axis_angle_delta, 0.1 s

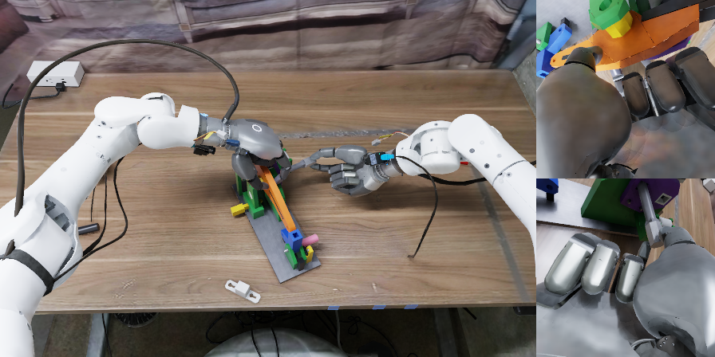R 613 -91 111, 19 98 -8, 7 6 100, 16, tips -39 -149 234, -38 -176 234, -14 -141 137, 7 -140 130, 21 -146 122. L 537 8 132, -14 -13 -98, 56 -83 3, 12, tips -55 159 216, -56 179 216, -25 149 131, -6 151 126, 10 156 118. Camera 37 28 877, 57 -1 -82, -3 -100 0

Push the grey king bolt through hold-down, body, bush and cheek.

right position: -0.5 0.9 -0.1; rotation: 0.64 -0.76 0.11 0.8; gripper: 0.0; thumb: 0.0 0.0 0.0; index: 0.0 0.0 0.0; middle: 0.0 0.0 0.0; ring: 0.0 0.0 0.0
left rotation: -0.10 -0.95 0.29 0.1; gripper: 0.0; index: 0.0 0.0 0.0
